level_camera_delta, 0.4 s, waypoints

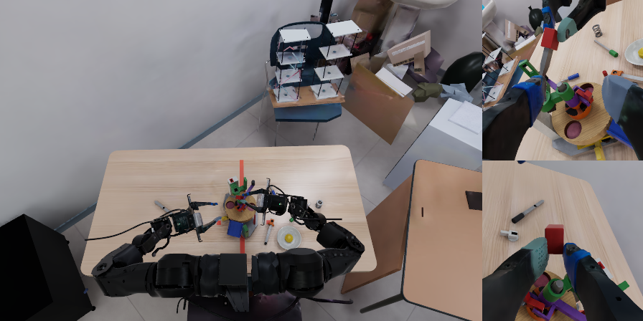R -13 971 427, -94 21 26, 16 -38 91, 14. L -105 964 376, 91 17 36, 25 47 -85, 41. Camera 1224, -2 86 52, 100 2 0

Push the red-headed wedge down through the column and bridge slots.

R492505522480523486486 L464519498485489471524
